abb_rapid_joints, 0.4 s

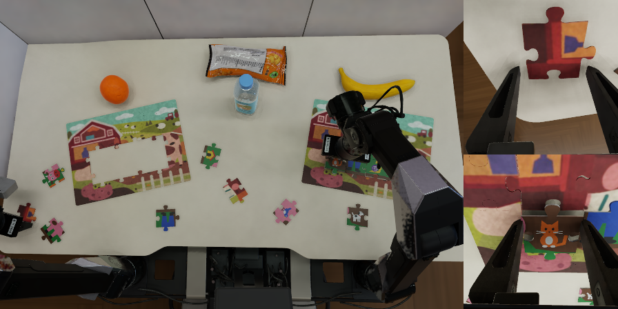R joints 17 118 -86 60 0 29, 305 -226 21, 0 0 -100, -18 -98 0, 49. L joints 62 112 -74 53 2 76, 132 591 18, 0 1 -100, -24 -97 -1, 59. Camera 147 -2 849, 19 5 -98, 1 -100 -5
T_ROB_R: MoveAbsJ [16.9,117.8,-85.9,59.6,0.4,29.2], vmax, fine, tool0;
T_ROB_R: g_MoveTo 49.5;
T_ROB_L: MoveAbsJ [61.6,111.7,-73.8,52.8,1.9,76.2], vmax, fine, tool0;
T_ROB_L: g_MoveTo 59.0;

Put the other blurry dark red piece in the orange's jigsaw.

T_ROB_R: MoveAbsJ [16.9,118.1,-84.9,58.5,0.4,29.2], vmax, fine, tool0;
T_ROB_R: g_MoveTo 45.5;
T_ROB_L: MoveAbsJ [61.6,111.7,-71.2,50.0,1.9,75.4], vmax, fine, tool0;
T_ROB_L: g_MoveTo 56.6;
